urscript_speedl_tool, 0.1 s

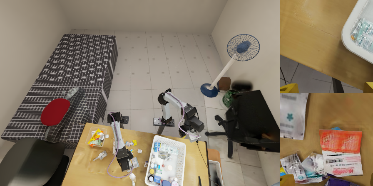R -113 1199 123, 4 100 -5, -84 1 -55, 66. L 352 1005 263, 11 91 -40, -96 0 -28, 55. Camera 1269, 0 84 54, 100 0 0

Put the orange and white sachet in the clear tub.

speedl(in_tool([0.006, 0.024, 0.087, -0.02, 0.08, -0.01]), a=5) # right
rq_move(57) # right
speedl(in_tool([0.000, 0.000, 0.000, 0.00, 0.00, 0.00]), a=5) # left
rq_move(106) # left
